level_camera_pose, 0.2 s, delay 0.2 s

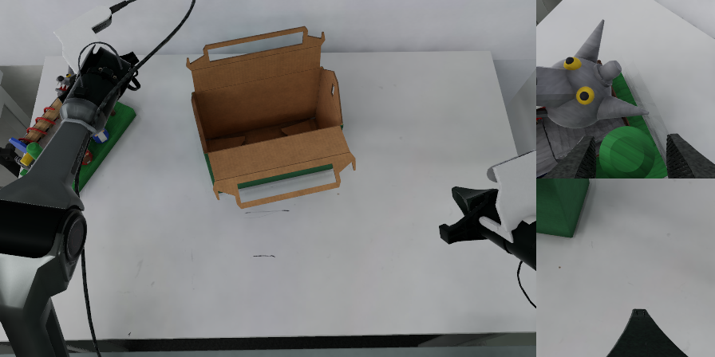R 270 648 267, -27 67 69, 93 -1 37, 0. L -320 717 522, -39 79 47, 77 0 64, 40. Camera 850, -1 91 42, 100 1 0
R567662317473567569593499537000 L420679381461579547577500564040

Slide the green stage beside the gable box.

R567662317473568568593500537000 L419681381461579547576499565041
